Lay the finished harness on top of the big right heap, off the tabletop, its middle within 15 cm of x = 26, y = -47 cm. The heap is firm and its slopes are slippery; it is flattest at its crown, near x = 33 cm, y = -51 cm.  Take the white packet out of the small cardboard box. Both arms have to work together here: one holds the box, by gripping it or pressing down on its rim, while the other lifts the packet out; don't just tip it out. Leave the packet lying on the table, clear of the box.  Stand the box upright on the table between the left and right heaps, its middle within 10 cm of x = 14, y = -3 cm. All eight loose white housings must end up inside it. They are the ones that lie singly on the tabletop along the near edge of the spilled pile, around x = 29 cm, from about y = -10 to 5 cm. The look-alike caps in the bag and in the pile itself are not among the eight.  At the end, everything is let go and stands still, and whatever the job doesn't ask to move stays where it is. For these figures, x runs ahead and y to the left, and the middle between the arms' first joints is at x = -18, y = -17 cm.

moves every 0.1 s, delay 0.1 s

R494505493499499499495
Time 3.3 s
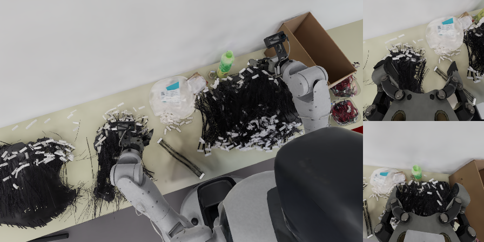C574 R581701380466555576591498542121e638718285 L448737308499560580600498503121e498728203

R488510486497497498500
R474520470494494496488
R464527459493493495490e507499499
R458531454492491494484e507497501
R461532454492490492489
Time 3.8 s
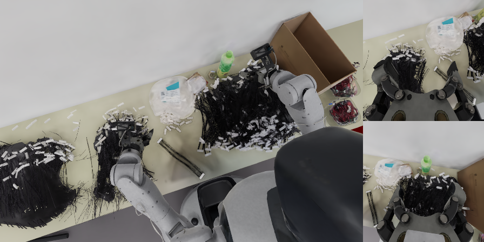C574 R568712365464566566586497551104e638718286 L448737308499560580600498503121e498728203

R460530454492491493484
R458530453492491494489e510480522
R462530455493490492483
R463529457493490491488
R459531454492491492484e484479525
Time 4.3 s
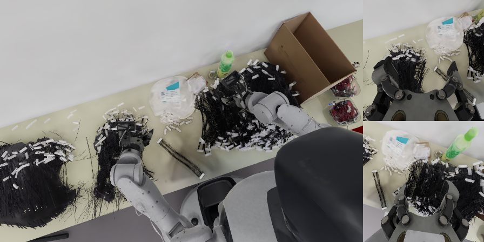C574 R546728341463579548577497564079e637712292 L448737308499560580600498503121e498728203

R459531454493491492489
R457532452493490493484
R456532451492490493489
R458533452492492494485e458499503
R460531455493493494489
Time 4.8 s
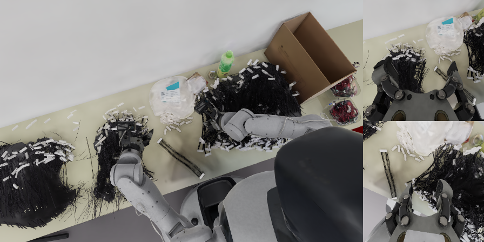C574 R526745317468589531566498575056e622708298 L448737308499560580600498503121e498728203

R463531458494493494494
R464530459495494495500
R466532460495495495500
R467532461496496495500e462500486
R466535459496496495500e460500481
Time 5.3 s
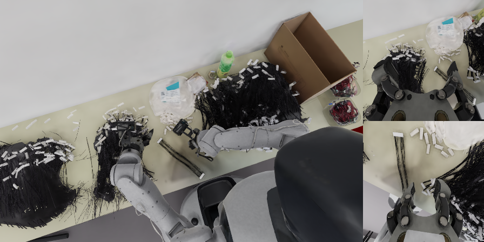C574 R508762297474595520559499581050e602711291 L448737308499560580600498503121e498728203

R465537459497496495500
R472533464497497497500
R479527471497498498500
R488519483
R493512489
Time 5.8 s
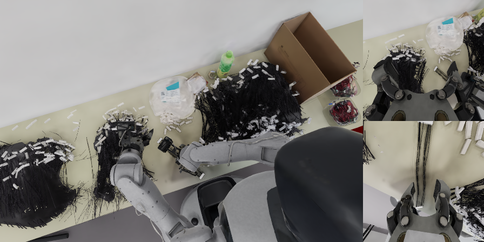C574 R496777284478596516556499583050e588712282 L448737308499560580600498503121e498728203

R497506495
R499502497
hold
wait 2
R500503500
R501506500
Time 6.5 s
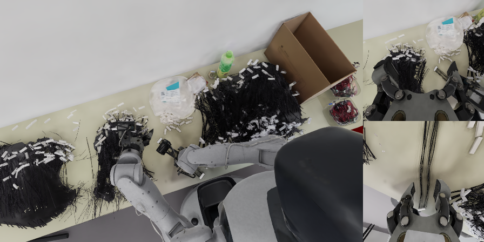C574 R495778283478596515555499583050e586712279 L448737308499560580600498503121e498728203

R501507500
R501508500
R501508501
R501506500
R501506500
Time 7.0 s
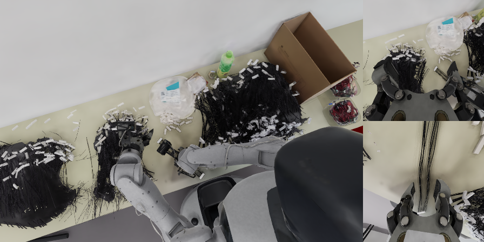C574 R495782283478596515555499583050e586713278 L448737308499560580600498503121e498728203

R500507500
R500505500
R500505500
R500506500
R500507500
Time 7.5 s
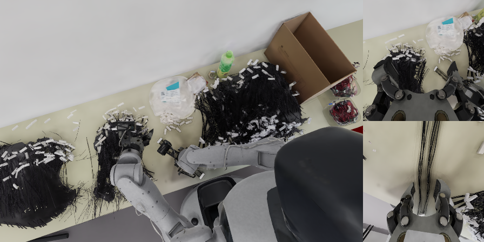C574 R495785283478596515555499583050e586714277 L448737308499560580600498503121e498728203

R500507500
R500507500
R500507500
R500500500
R500500500500500500500
